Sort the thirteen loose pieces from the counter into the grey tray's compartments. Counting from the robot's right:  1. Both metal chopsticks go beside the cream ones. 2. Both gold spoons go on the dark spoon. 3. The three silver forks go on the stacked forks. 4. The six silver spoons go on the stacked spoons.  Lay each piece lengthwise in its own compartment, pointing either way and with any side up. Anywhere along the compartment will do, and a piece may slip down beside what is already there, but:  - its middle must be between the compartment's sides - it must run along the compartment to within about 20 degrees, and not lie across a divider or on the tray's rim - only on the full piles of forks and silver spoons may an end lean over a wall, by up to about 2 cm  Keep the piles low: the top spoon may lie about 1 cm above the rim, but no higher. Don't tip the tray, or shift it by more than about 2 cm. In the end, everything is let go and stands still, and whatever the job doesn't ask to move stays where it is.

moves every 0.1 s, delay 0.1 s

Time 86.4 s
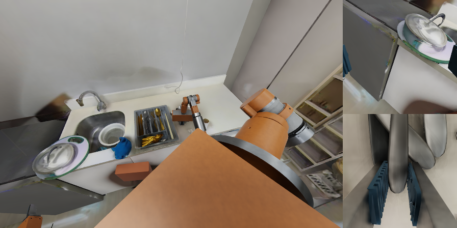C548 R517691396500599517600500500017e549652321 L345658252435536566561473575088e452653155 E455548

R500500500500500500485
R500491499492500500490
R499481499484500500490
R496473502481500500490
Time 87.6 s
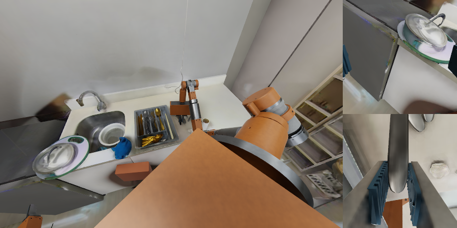C548 R513671388499600499600501500017e540646336 L345658252435536566561473575088e452653155 E455548

R500497497513500500490
R500499499506500500490
hold
hold
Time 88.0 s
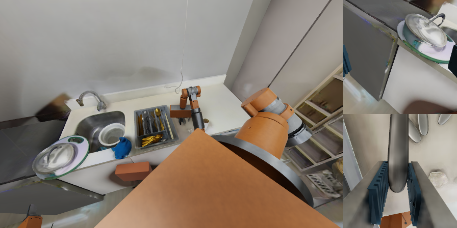C548 R513670387500599517600500501017e544650327 L345658252435536566561473575088e452653155 E455548

hold
R498495500492495499490
R495490500484490499490
R484489507489474499490
R476492510494459499490
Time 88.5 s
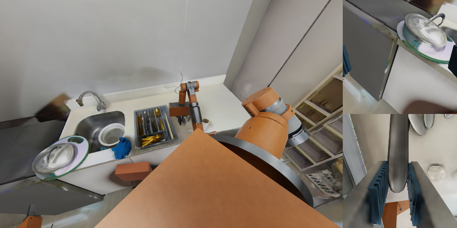C548 R511668387499600503599500515017e541647335 L345658252435536566561473575088e452653155 E455548

R471494513498454499490
R465497514500452500490
R463499513500451499490
R463498514501451500490
